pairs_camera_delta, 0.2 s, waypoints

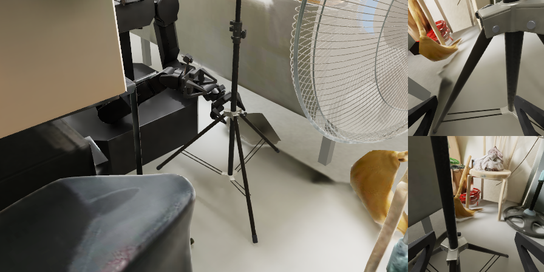R 19 -184 1436, 92 25 -29, -38 50 -78, 99. L 126 -88 1634, 61 69 -39, -79 54 -29, 100. Camera 394, 0 -83 -56

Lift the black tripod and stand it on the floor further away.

R: position x=+23 y=-20 z=+18 rotation rx=+0.4 ry=-0.7 rz=-2.0 | L: position x=-2 y=+3 z=+2 grip=-1
